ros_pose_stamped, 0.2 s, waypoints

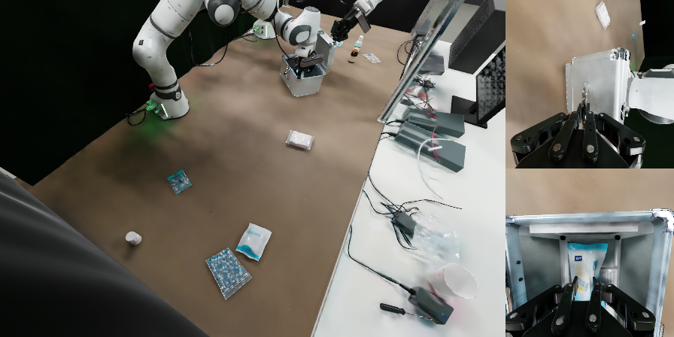R 486 37 52, 4 7 -100, -67 -74 -8, 32. L 561 144 231, -45 -50 -74, -49 -55 67, 12. Camera 823 -1099 768, -28 49 -82, 86 52 1
right_pose: {position: {x: 0.4861, y: 0.0375, z: 0.0518}, orientation: {x: -0.932, y: 0.360, z: -0.006, w: 0.039}}
right_gripper: {position: 0.0322}
left_pose: {position: {x: 0.5605, y: 0.1439, z: 0.2305}, orientation: {x: 0.872, y: -0.329, z: -0.130, w: 0.338}}
left_gripper: {position: 0.0120}

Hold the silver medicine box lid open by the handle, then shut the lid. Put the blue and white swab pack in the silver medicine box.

right_pose: {position: {x: 0.4887, y: 0.0425, z: 0.0466}, orientation: {x: -0.932, y: 0.359, z: -0.019, w: 0.044}}
right_gripper: {position: 0.0002}
left_pose: {position: {x: 0.5589, y: 0.1463, z: 0.2277}, orientation: {x: 0.872, y: -0.332, z: -0.131, w: 0.334}}
left_gripper: {position: 0.0004}
